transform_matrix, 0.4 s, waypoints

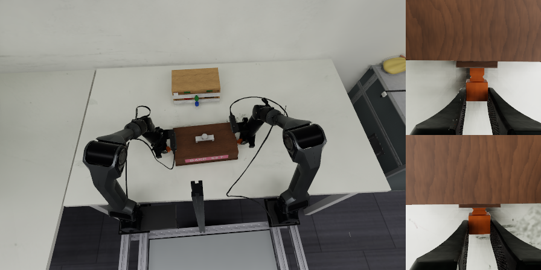R 311 -175 29, -2 21 -98, 100 8 0, 23. L 286 184 27, 1 -21 -98, -100 -8 1, 23. Camera -171 18 954, 49 -1 -87, -5 -100 -1
right matrix: -0.076 0.997 -0.017 0.311 0.974 0.078 0.213 -0.175 0.214 0.000 -0.977 0.029; gripper: 0.023
left matrix: 0.077 -0.997 0.011 0.286 -0.974 -0.077 -0.214 0.184 0.215 0.005 -0.977 0.027; gripper: 0.023

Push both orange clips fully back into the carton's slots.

right matrix: -0.069 0.997 -0.016 0.311 0.974 0.071 0.217 -0.163 0.218 0.000 -0.976 0.029; gripper: 0.012
left matrix: 0.077 -0.997 0.012 0.287 -0.973 -0.078 -0.217 0.171 0.217 0.005 -0.976 0.027; gripper: 0.012
